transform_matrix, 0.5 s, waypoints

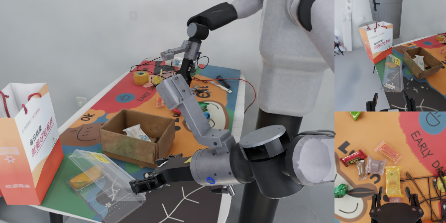R 380 -272 41, 21 23 -95, 74 -68 0, 62. L 268 432 193, 77 -30 -56, -39 -92 -4, 70. Camera 117 814 570, 25 -83 -50, -96 -28 0
right matrix: 0.643 0.738 0.206 0.380 0.701 -0.675 0.230 -0.272 0.309 -0.003 -0.951 0.041; gripper: 0.062
left matrix: 0.507 -0.388 0.770 0.268 -0.245 -0.921 -0.303 0.432 0.827 -0.035 -0.562 0.193; gripper: 0.070

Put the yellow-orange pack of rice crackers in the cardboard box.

right matrix: 0.642 0.739 0.204 0.382 0.702 -0.673 0.231 -0.268 0.308 -0.005 -0.952 0.017; gripper: 0.056
